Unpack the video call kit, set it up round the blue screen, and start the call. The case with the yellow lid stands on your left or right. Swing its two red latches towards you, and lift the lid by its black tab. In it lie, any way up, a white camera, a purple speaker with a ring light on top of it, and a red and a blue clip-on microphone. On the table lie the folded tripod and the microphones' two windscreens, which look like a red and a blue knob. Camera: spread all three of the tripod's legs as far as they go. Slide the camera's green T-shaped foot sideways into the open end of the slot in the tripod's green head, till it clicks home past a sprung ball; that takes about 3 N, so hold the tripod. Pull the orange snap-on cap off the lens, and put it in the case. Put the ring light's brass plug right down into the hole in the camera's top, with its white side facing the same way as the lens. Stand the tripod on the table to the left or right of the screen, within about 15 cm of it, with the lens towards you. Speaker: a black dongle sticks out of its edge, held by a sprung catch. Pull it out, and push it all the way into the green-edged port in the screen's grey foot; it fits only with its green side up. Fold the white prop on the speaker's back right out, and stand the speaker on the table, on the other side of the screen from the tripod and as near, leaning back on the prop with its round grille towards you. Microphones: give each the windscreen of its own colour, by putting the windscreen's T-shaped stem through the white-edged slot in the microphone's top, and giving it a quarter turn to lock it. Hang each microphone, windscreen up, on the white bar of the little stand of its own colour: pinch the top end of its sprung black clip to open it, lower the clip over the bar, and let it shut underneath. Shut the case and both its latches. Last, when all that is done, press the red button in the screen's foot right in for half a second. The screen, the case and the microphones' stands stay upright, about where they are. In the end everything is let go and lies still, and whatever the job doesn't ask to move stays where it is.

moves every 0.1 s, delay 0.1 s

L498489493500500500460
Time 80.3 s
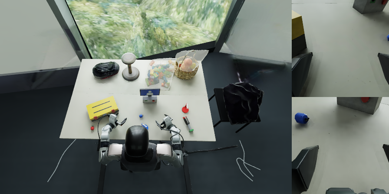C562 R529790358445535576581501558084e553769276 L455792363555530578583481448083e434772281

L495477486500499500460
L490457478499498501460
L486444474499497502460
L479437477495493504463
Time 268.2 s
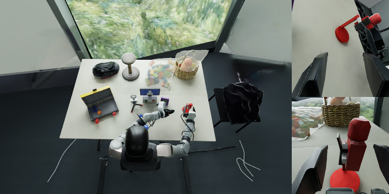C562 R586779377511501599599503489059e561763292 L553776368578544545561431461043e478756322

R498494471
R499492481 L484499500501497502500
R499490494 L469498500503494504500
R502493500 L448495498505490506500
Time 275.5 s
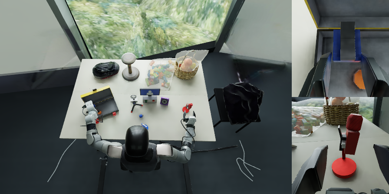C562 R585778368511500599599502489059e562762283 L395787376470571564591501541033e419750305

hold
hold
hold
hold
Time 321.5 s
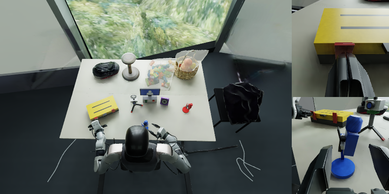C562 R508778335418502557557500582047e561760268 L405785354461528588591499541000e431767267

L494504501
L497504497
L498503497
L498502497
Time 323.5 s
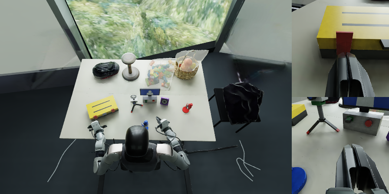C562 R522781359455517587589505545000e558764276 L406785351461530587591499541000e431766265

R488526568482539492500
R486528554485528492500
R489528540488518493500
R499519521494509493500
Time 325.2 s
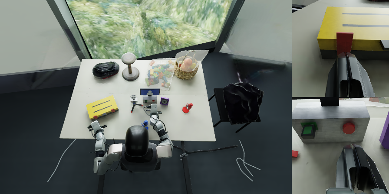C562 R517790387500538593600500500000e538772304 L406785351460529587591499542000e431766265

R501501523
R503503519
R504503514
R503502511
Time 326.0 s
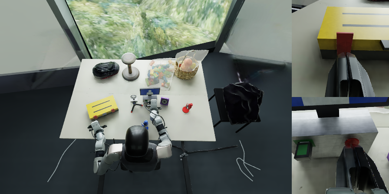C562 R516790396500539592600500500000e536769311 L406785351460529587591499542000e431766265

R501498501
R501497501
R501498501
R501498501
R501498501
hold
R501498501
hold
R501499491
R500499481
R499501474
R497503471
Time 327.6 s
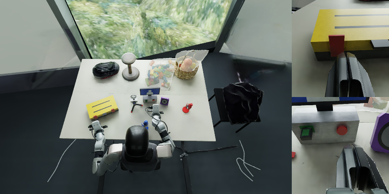C562 R521786383499536593600499501000e544771300 L410783352470530591595501531000e429763264

R526467453498485501500 L557469506497537499500
R523465453498481502500 L559469505497538498500
R524464453499476503500 L558469503497537498500
R525463453499473503500 L557470502497537498500
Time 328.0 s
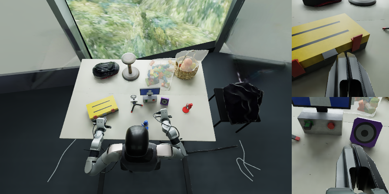C562 R532774368484537591598498518000e559765287 L429772354512532594599502487000e421753264

R522466462500475503500 L547475501497531498500
R519467471502478503500 L538479501497525498500
R513480485502488503500 L520488500497513498500
R511491494500496502500 L506496500498505498500
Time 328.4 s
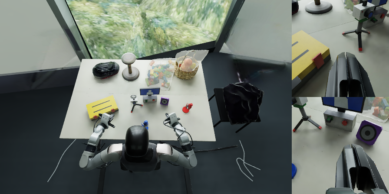C562 R538764355457536583589500546000e569752274 L446763354545535582588501452000e416747271

R506498499
R506503499 L498499501
R505504499497502501500 L499499501
R506505499497502501500 L499499501
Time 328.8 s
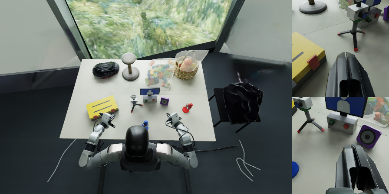C562 R539761355454534582587499549000e569751273 L447763354548535581586499449000e415746272

R505505499 L499498501
R503504499
R501502499
hold
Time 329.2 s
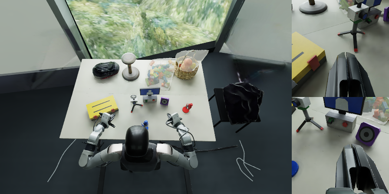C562 R540762354455535582588501548000e569751272 L446763354548535581586498450000e415746272

hold
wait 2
R500500500500500500540 L500501500500500500540
R500500500500500500540 L500501500500500500540
R500500500500500500540 L500500500500500500540
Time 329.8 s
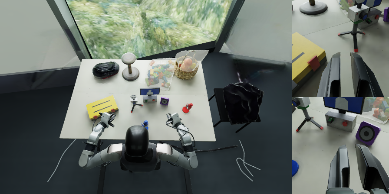C562 R540762354455536582588501548020e569751272 L446762355548535581586498450021e415746272

R500500500500500500540 L500501500500500500540
R500500500500500500539 L500501500500500500539
R500500500500500500524 L500501500500500500523
R500500500500500500508 L500500500500500500508
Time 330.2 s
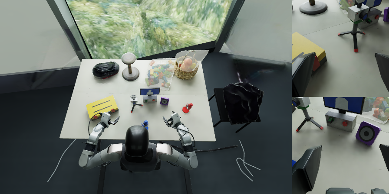C562 R540762354455536582588501548078e569751272 L446762355548535581586498450079e415746272

hold
hold
hold
hold
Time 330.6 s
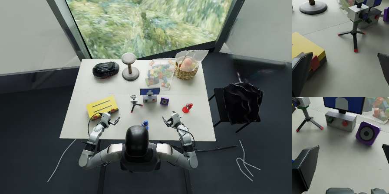C562 R540762354455536582588501548082e569751272 L446763355548535581586498450083e415746272

hold
hold
hold
hold
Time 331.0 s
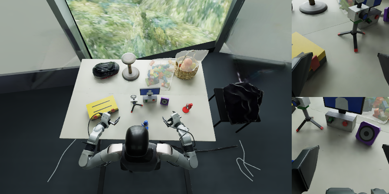C562 R540762354455536582588501548082e569751272 L446763355548535581586498450083e415746272

hold
hold
hold
hold
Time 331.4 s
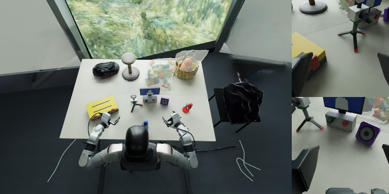C562 R540762354455536582588501548082e569751272 L446763355548535581586498450083e415746272

done
